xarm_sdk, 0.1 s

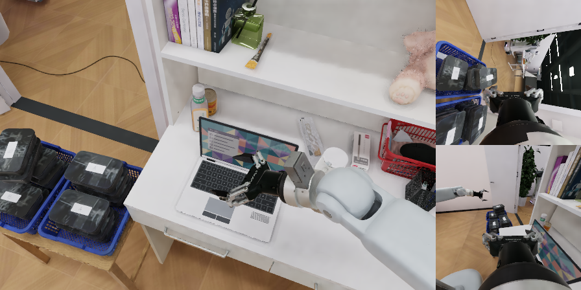R 475 47 304, 23 83 -50, 96 -26 0, 102. L 397 756 223, 91 27 -31, 30 9 95, 101. Camera 87 -55 1003, 55 16 -82, 27 -96 0
right.set_servo_cartesian([474.7, 46.7, 303.9, 179.4, -59.9, 75.2])
right.set_gripper_position(849)
left.set_servo_cartesian([397.5, 755.9, 223.3, 108.3, 0.2, 106.5])
left.set_gripper_position(844)

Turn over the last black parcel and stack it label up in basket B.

finish()
